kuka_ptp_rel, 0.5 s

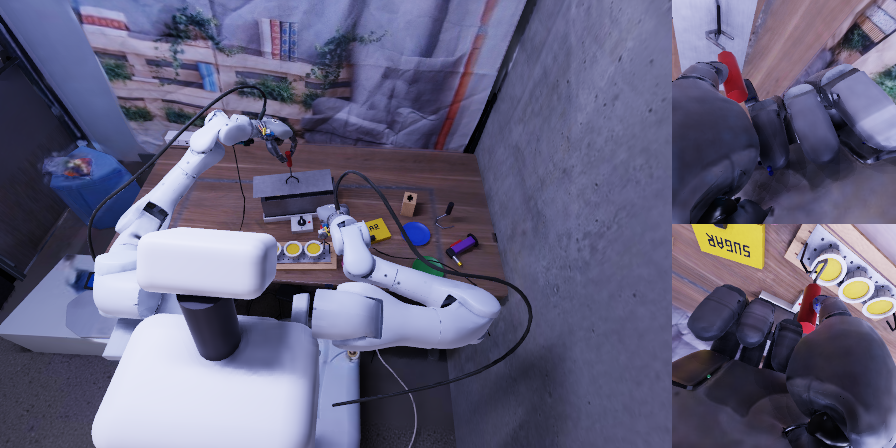R joints -42 -72 -39 -163 -44 -55 52, 403 -105 205, 7 8 -99, -100 3 -7, 17, tips -46 -151 237, -44 -175 237, -19 -135 144, 4 -133 147, 21 -137 140. L joints 5 32 38 -95 39 -4 -56, 647 45 281, 6 7 -100, 96 -28 3, 15, tips -77 155 214, -79 182 216, -35 142 114, -14 141 109, 7 145 107. Camera -238 -211 1100, 60 6 -80, 10 -100 0

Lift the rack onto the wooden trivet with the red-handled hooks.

R: GRIP(8.5)
L: PTP_REL {A1 -0.46, A2 -0.85, A3 0.63, A4 0.94, A5 0.56, A6 0.24, A7 0.33}
L: GRIP(8.9)
